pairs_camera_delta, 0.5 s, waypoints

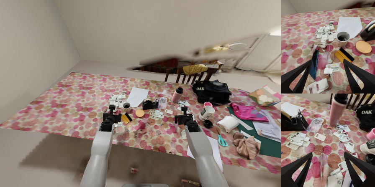R 340 192 838, 5 -12 99, 99 -10 -6, 89. L -224 176 826, -6 -15 99, 99 10 8, 89. Base. Camera 882, 1 -69 -72

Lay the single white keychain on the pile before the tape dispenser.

R: position x=+0 y=+0 z=+0 | base forward=+23 left=+10 turn_left=+0.0
